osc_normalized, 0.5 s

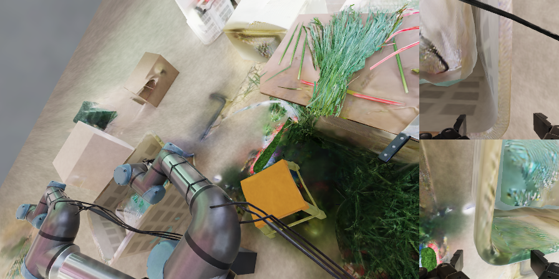R 327 583 393, 36 17 -92, 40 86 32, 87. L -21 1204 413, 7 12 -99, -87 49 0, 87. Camera 158 -208 1134, 31 61 -73, 24 -79 -56

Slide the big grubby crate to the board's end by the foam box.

[-0.024, 0.003, -0.068, 0.000, 0.000, -0.006, -0.99, 0.006, 0.013, -0.064, 0.002, -0.001, -0.005, -1.00]
